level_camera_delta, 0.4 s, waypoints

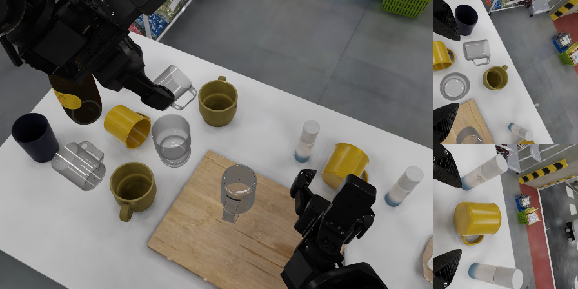R 232 768 365, 39 51 76, 84 14 -52, 92. L -100 581 476, 34 83 44, 58 18 -79, 92. Camera 837, 0 86 51, 100 0 0

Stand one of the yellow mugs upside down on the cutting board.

R522526542501501500500 L497555541503490503488
